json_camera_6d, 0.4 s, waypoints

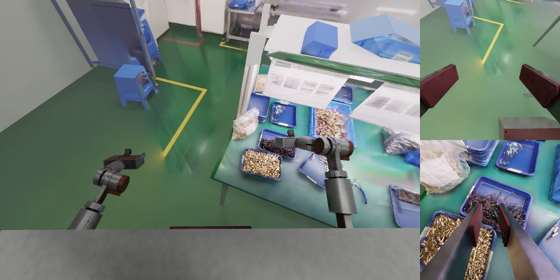R 390 0 917, -2 -8 100, 100 -3 2, 20. L -404 82 940, 1 -19 98, 100 -2 -2, 84. Base. Camera 886, 0 -59 -81
{"right": {"position": [0.390, 0.000, 0.917], "rotation": [-0.023, -0.997, -0.076, 0.999, -0.025, 0.022], "gripper": 0.020}, "left": {"position": [-0.404, 0.082, 0.940], "rotation": [-0.023, -0.981, -0.190, 1.000, -0.020, -0.016], "gripper": 0.084}, "base": [0.000, 0.000, 0.000]}

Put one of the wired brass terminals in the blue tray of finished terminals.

{"right": {"position": [0.331, 0.045, 0.893], "rotation": [-0.152, -0.902, 0.405, 0.988, -0.130, 0.082], "gripper": 0.011}, "left": {"position": [-0.404, 0.082, 0.940], "rotation": [-0.025, -0.982, -0.190, 1.000, -0.022, -0.017], "gripper": 0.084}, "base": [0.000, 0.000, 0.000]}
